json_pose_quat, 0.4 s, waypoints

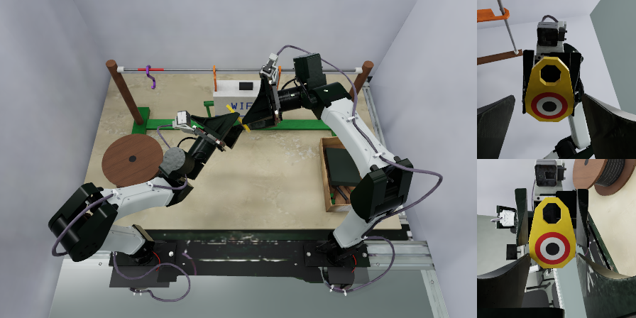R 281 -18 331, -9 97 -23, 32 -19 -93, 59. L 286 12 327, 76 -55 35, -31 17 94, 87. Camera -171 11 957, 48 -1 -88, 0 -100 1
{"right": {"position": [0.281, -0.018, 0.331], "rotation": [0.616, -0.769, -0.158, -0.065], "gripper": 0.059}, "left": {"position": [0.286, 0.012, 0.327], "rotation": [0.723, 0.514, 0.247, 0.389], "gripper": 0.087}}

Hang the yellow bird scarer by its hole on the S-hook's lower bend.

{"right": {"gripper": 0.018}, "left": {"position": [0.291, 0.010, 0.332], "rotation": [0.724, 0.512, 0.246, 0.391]}}
